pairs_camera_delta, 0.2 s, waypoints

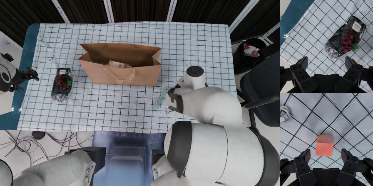R 291 66 987, 19 48 86, 80 -59 15, 64. L -551 -45 846, 0 25 97, 80 -59 15, 78. Camera 1026, 0 -26 -97

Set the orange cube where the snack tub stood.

R: position x=-1 y=+0 z=+0 rotation rx=+0.0 ry=+0.0 rz=-0.1 grip=-1 | L: position x=-2 y=-1 z=+0 rotation rx=-0.1 ry=-0.3 rz=-0.1 grip=-1
